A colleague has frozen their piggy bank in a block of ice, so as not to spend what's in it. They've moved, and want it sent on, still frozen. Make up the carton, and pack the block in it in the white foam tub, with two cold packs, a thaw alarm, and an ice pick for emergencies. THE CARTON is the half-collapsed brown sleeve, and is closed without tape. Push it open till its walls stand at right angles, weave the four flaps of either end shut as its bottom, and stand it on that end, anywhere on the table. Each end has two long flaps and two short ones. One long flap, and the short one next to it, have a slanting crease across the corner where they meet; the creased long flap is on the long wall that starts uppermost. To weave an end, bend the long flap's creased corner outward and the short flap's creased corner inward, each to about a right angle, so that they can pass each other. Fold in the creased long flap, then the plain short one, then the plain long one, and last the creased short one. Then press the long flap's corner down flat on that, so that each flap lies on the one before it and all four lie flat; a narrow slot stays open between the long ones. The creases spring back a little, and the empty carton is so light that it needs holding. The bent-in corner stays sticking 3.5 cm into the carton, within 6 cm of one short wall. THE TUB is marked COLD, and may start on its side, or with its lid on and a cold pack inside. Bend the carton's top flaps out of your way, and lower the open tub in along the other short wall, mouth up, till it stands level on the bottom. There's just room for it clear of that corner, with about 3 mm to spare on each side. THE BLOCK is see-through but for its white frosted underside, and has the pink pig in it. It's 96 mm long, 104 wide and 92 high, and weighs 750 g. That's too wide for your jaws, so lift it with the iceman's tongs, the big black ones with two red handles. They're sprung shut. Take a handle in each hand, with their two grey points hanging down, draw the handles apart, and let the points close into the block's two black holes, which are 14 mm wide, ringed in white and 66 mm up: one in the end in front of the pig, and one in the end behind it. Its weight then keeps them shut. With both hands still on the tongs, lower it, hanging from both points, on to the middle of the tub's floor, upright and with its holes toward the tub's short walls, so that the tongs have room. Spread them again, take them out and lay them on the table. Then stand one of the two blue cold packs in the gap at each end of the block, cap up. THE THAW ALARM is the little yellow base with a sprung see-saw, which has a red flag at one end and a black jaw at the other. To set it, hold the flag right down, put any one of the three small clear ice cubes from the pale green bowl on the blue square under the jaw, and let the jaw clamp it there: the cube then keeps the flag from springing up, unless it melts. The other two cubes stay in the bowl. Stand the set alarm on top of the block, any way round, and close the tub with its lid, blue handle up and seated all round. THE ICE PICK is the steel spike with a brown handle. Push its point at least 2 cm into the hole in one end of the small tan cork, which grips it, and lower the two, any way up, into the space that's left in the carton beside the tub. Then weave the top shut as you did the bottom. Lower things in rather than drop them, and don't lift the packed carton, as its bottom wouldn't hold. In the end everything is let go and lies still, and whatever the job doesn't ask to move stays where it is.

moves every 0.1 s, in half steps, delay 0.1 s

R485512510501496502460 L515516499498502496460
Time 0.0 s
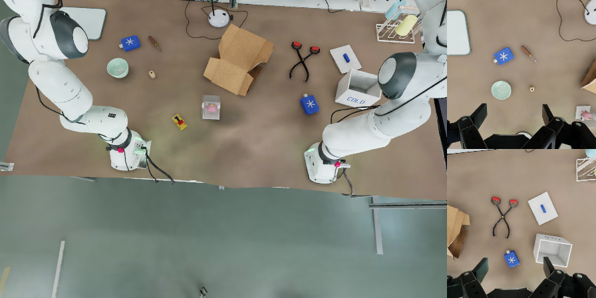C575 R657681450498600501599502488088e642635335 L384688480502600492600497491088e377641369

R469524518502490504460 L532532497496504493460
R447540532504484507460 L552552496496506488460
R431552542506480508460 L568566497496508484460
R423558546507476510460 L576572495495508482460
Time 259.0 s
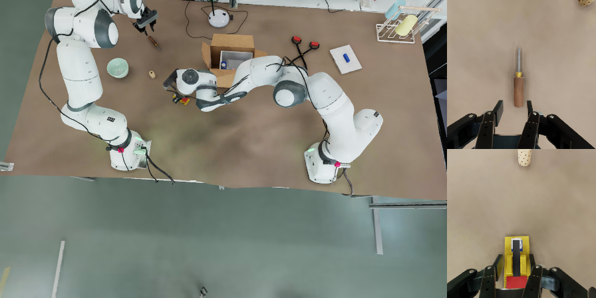C575 R444799405469592523558499582044e574700365 L396783502500600499423499436042e387661397

R501492497498500501460
R501492497498500501469
R501492497498500501469
R501492497498500501469
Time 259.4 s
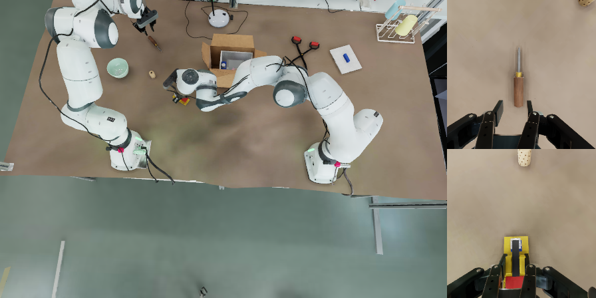C575 R444799405469592523558499582031e574700365 L396783502500600499423499436042e387661397

R501492497
R502492499
R503492501
R504494503
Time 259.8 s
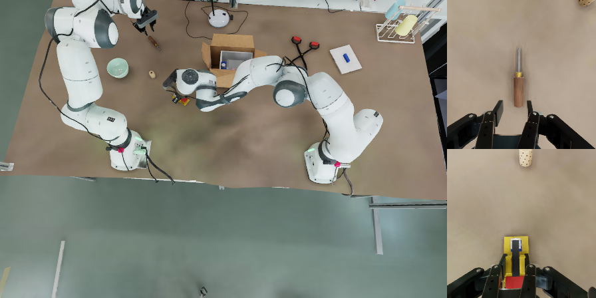C575 R443798405469592522558500582031e574700365 L396783502500600499423499436042e387661397

R504496503
R504498500
R504476498
R503454496
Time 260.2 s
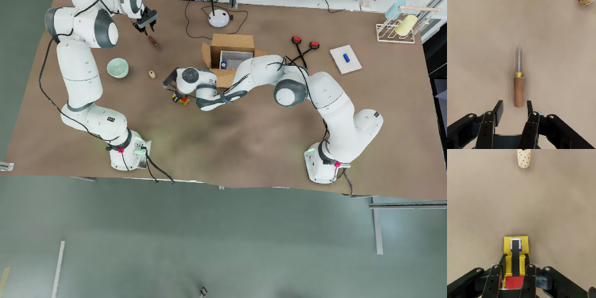C575 R444797405468592522558500582031e574699365 L396783502500600499423499436042e387661397

R512408501502504499490
R522370507503510496490
R542344512502520495490
R563336513499530494490
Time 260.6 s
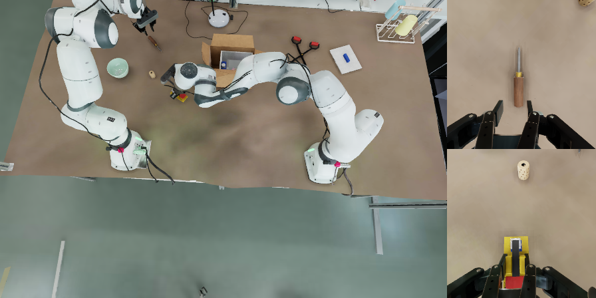C575 R443783407468592523560501580031e576693365 L396783502500600499423499436042e387661397

R579340514499538494490
R588348514499542494490
R590354515499544494490
R589358515497546495490
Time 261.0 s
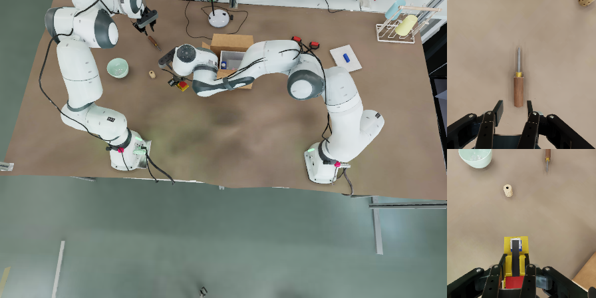C575 R450759410474593526573501569031e582678363 L396783502500600499423499436042e387661397

R590362519498546496490
R592364523498548496490
R598398529501544497490e552416465
R604432532501542497490
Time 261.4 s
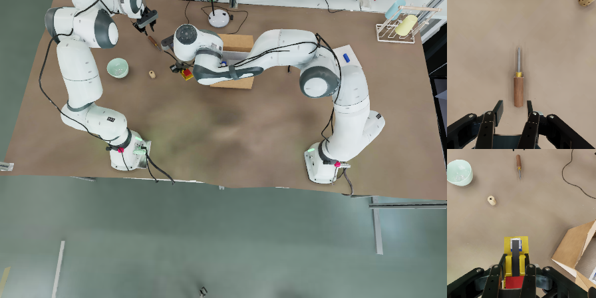C575 R461738414482594528585500553031e588667360 L396783502500600499423499436042e387661397

R607458538504540498490
R614482543504538498490
R618492543504536498490
R621496544504536500490
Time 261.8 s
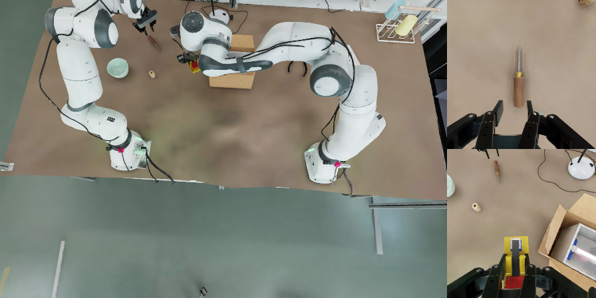C575 R473734419488595530592499540031e594660358 L396783502500600499423499436042e387661397

R598494533505530502490
R595492532508530503490
R596492534508530503490
R602492538508532503490
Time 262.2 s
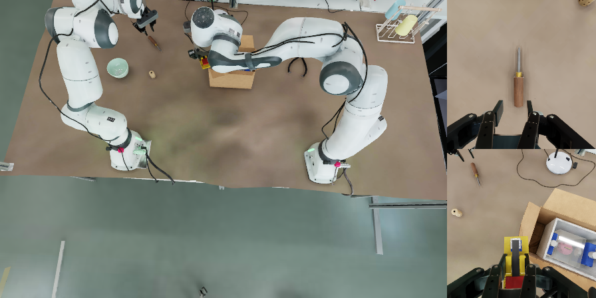C575 R486734424493595532596498529031e601654357 L396783502500600499423499436042e387661397

R589490533507528505490
R592488536507528505490
R597488536507530505490
R606490540507532505490
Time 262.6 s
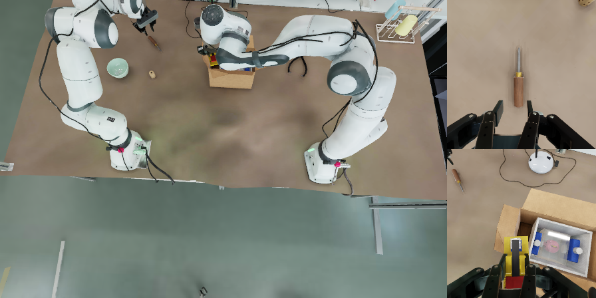C575 R497734429497594533598497519031e605650354 L396783502500600499423499436042e387661397

R589488533507528505490
R591488534510528506490
R596490534510530506490
R604490537510532506490
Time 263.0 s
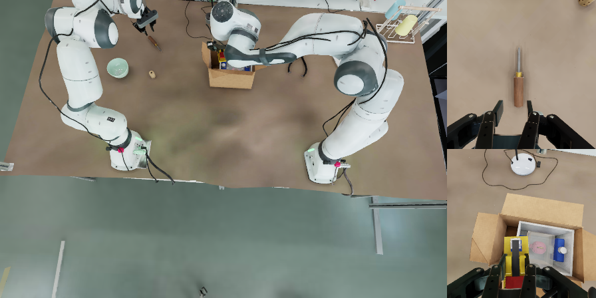C575 R508734434500594535600496509031e610647352 L396783502500600499423499436042e387661397

R587490530508528507490
R583506530508526507490
R579526527508526507490
R562524520508522507490
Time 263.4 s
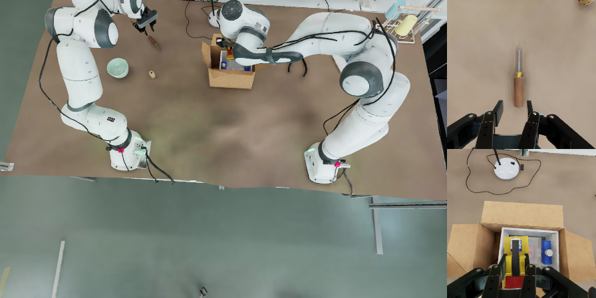C575 R518736438503593536600497499031e613645350 L396783502500600499423499436042e387661397

R548540516507516505490
R533542512509512504490
R526544511509510504490
R521542514511510503490
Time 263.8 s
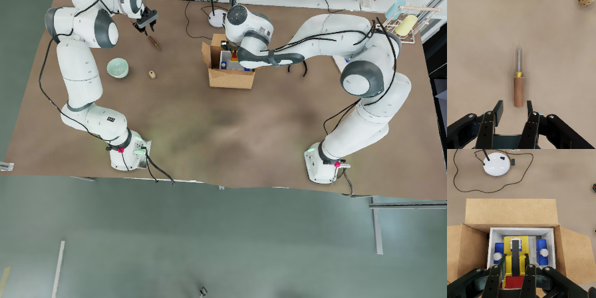C575 R522744438504594534600497495031e614645350 L396783502500600499423499436042e387661397

R516538519511508503490
R511526521511508503490
R507522523511506503490
R506518524511506503490
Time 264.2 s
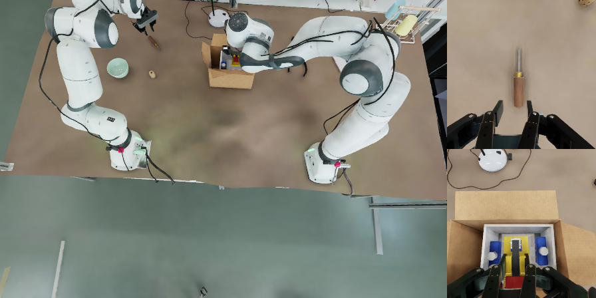C575 R524749437504594535600497495031e614645351 L396783502500600499423499436042e387661397

R506518524511506503490
R507518523511506503490
R506518521511506503490
R506520521509506504490
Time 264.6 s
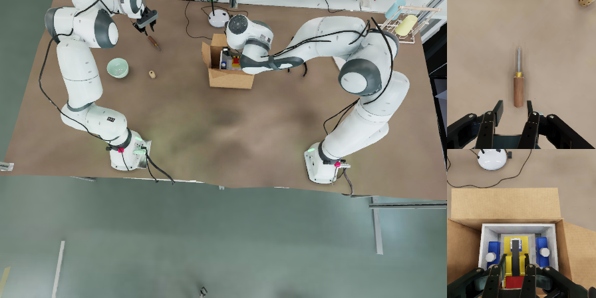C575 R524752437504594535600497495031e613646352 L396783502500600499423499436042e387661397

R506516521509506504490
R506510521511506503490
R506504521511508503490
R506500520511508503490
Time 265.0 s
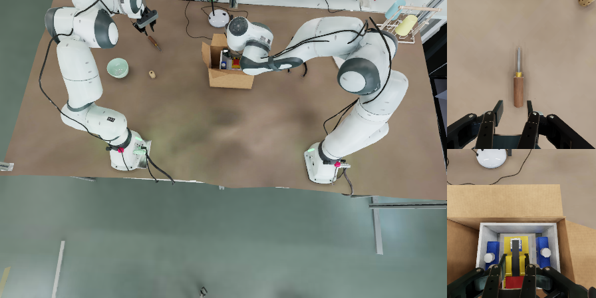C575 R524754437504594535600498495031e613646353 L396783502500600499423499436042e387661397

R504498521511506503490
R504498521511506503490
R504498521511506503490
R506498520511506503490
R506498520511506503490
R506498520511506503490
R506498520511506503490
R506498520511506503490
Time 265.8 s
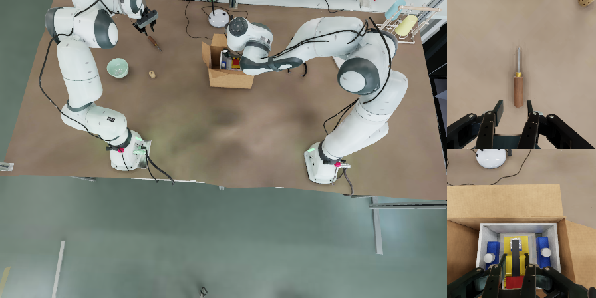C575 R524754438504593536600498494031e613646353 L396783502500600499423499436042e387661397

R505500515508506503490
R505498509505504502490
R504496503
R503496501
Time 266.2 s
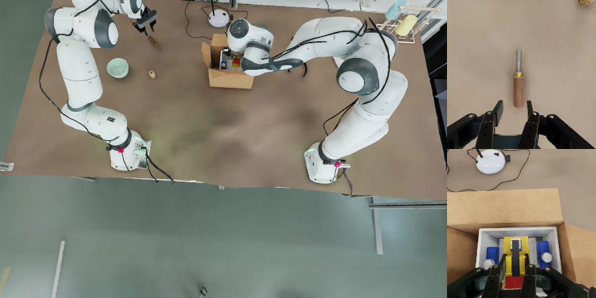C575 R524755440504592538600499492031e613646353 L396783502500600499423499436042e387661397

R503496501
R503496501
R503494501
R503494501
R503494501
R503494501
R503494501
R503494501
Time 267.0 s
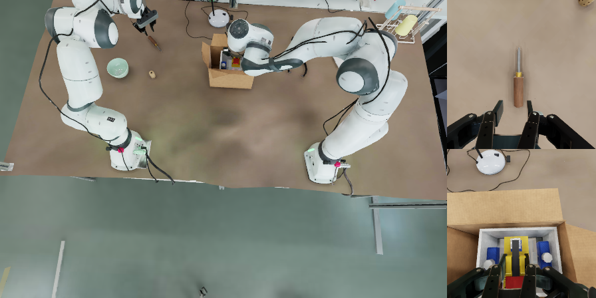C575 R524755440503592538600500492031e613646353 L396783502500600499423499436042e387661397

R503496501
R503496501
R503512501499502498490
R503528501496504497490
R503548501496504497490
R500566500
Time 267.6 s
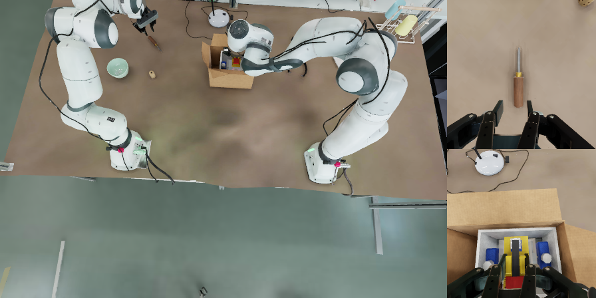C575 R525756440504592539600499491031e612647354 L396783502500600499423499436042e387661397

R496560502
R492560502
R491554505
R491548505
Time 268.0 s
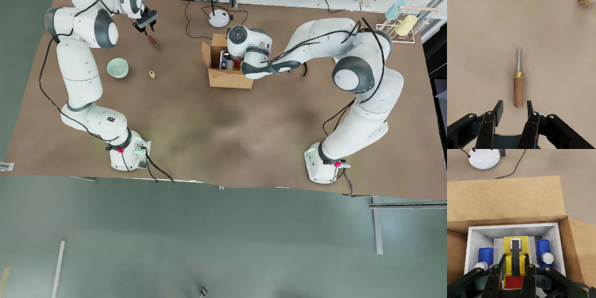C575 R525764440506592538599498490031e611649356 L396783502500600499423499436042e387661397

R493538504
R492534502
R492530502
R492528502
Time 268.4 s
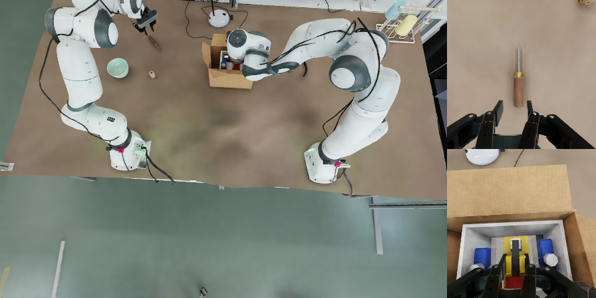C575 R525768440506592538599498490031e609650358 L396783502500600499423499436042e387661397

R492526502
R495526503
R495528503
R495528503
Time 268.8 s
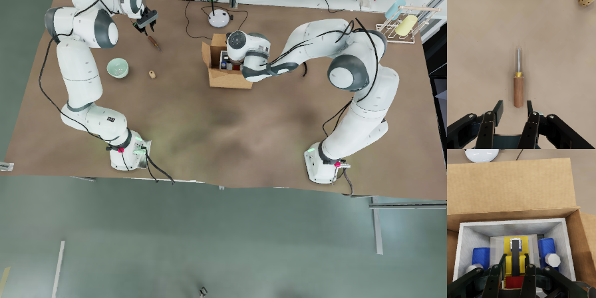C575 R525770440506592538599498490031e609651359 L396783502500600499423499436042e387661397

R494524501
R494520501
R494516501
R495512503
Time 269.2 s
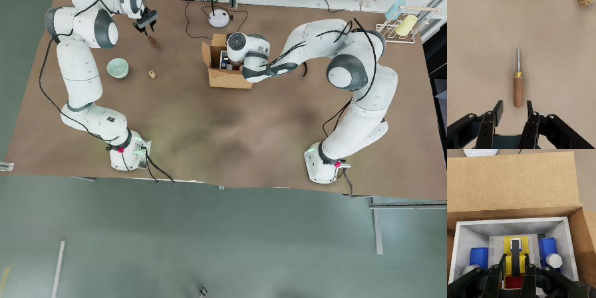C575 R525772440506592538599498490031e608652359 L396783502500600499423499436042e387661397

R495510503
R495508503
R495506503
R495506503
R495506503
R495506503
R495506503
R495506503
R495506503
R495506503
R495506503
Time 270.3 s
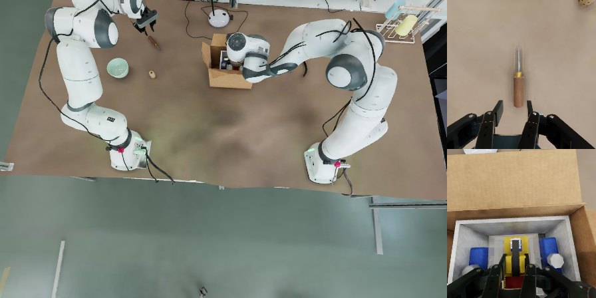C575 R525772440505592538599498490031e608652360 L396783502500600499423499436042e387661397

R496506500
R497506499
R499506498
R501506497
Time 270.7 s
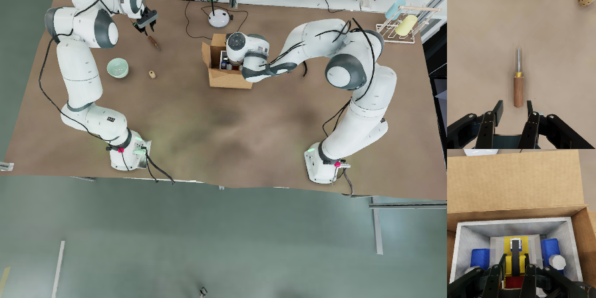C575 R524772441505592538599499490031e608652360 L396783502500600499423499436042e387661397

R501506497
R501506497497500499514
R501506497497500499513
R501506497497500499513
R499504498497500499508
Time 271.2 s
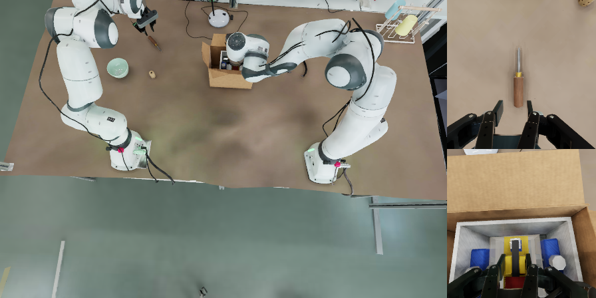C575 R524773441505593537599498490044e608653360 L396783502500600499423499436042e387661397

hold
R501498497
R503496496
R502496495
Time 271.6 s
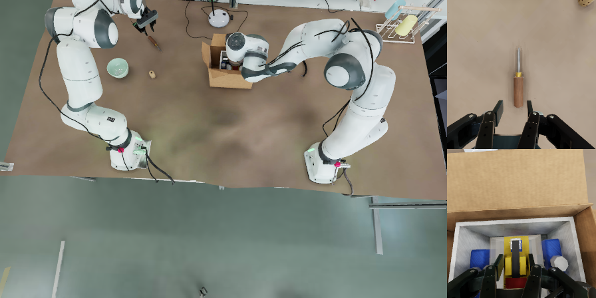C575 R524773441505593537599499490044e608653361 L396783502500600499423499436042e387661397

R502496495
R502496495
R502496495
R502496495
R502498495
R503476487
R501454479
R503412476
R508370476
R517334480
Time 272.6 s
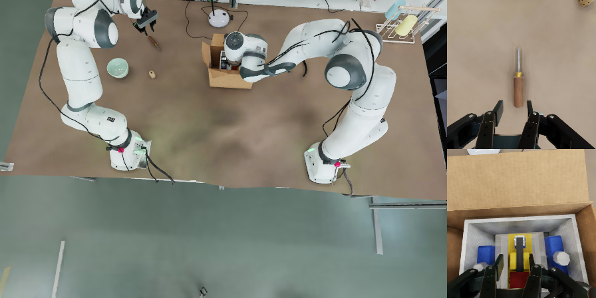C575 R521768439505593536599499490044e609651358 L396783502500600499423499436042e387661397

R523316484
R527362486
R542390490
R555416492496496497500
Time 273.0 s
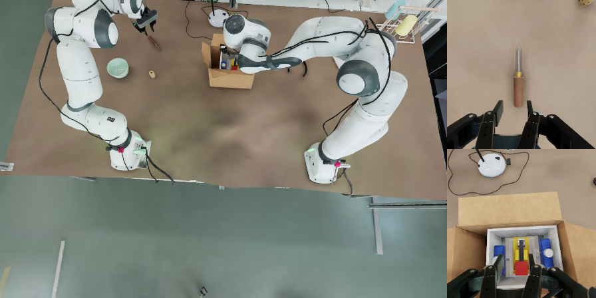C575 R521745438505592538599499489044e613645351 L396783502500600499423499436042e387661397

R580448499492494497500
R603468504492494497500
R613484501492494497500
R618496498493494499500
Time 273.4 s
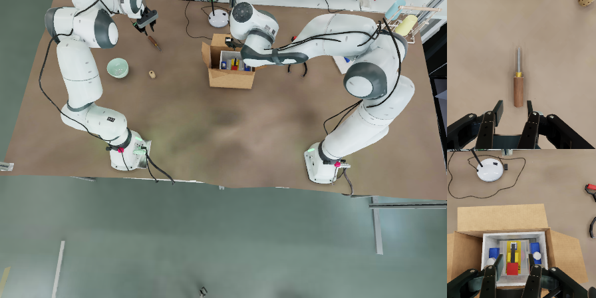C575 R531740441506594535600497492044e617642347 L396783502500600499423499436042e387661397

R615500497494492501500
R615502497496492500500
R597498496498494501500
R597498496498494501500
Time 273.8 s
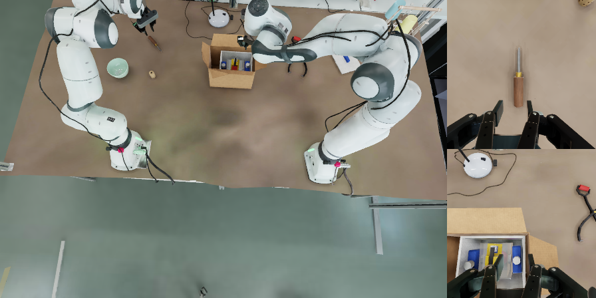C575 R545742444506595531600496495044e622640344 L396783502500600499423499436042e387661397

R598500495496494502500
R609502498496492502500
R593498498496494502500
R596498498498494501500
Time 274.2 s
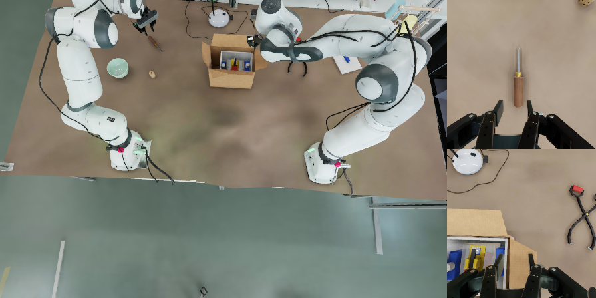C575 R556745446505596528600495498044e624638341 L396783502500600499423499436042e387661397

R597498497496494502500
R605500498496494502500
R590496497
R593498498499494503494
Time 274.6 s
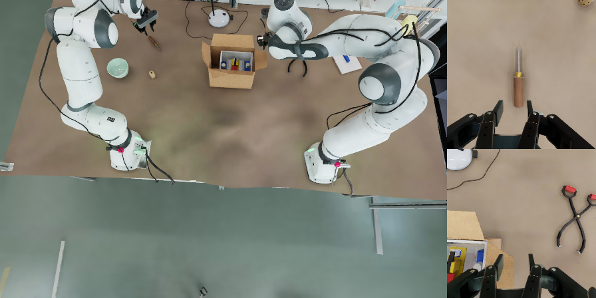C575 R568747448506597526600494500044e627638340 L396783502500600499423499436042e387661397

R595498497499494503494
R605500498497494504494
R590496497499496503500
R591498498499494503500
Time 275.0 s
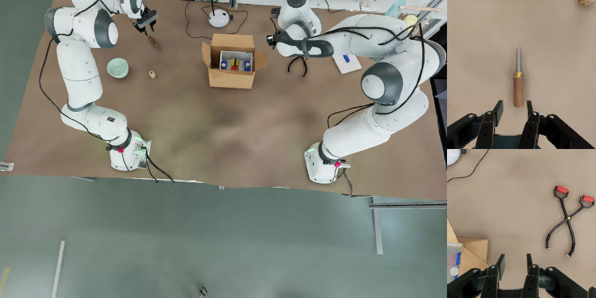C575 R580749450505597523600494503038e629637339 L396783502500600499423499436042e387661397

R592498496497494504500
R599500497497494504500
R586496497499496503500
R589498498499494503500
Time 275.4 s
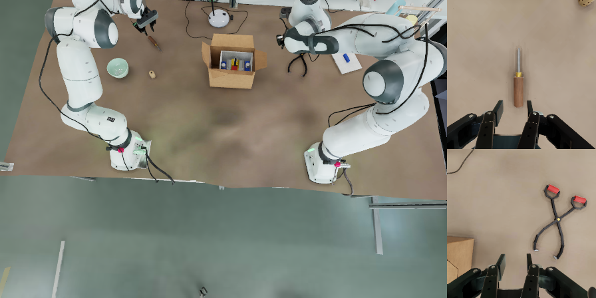C575 R592751452505598521600493506038e631637339 L396783502500600499423499436042e387661397

R588498496498494505500
R597500497498494505500
R583498496500496504500
R584498498499496503500
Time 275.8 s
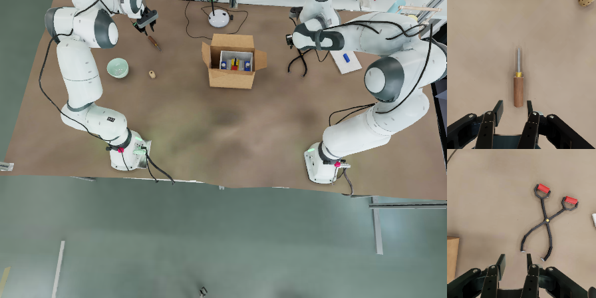C575 R604753454505598518599494509038e633637340 L396783502500600499423499436042e387661397

R584500498499494503500
R592504500497492504500
R578504499498494505500
R581506501498496505500
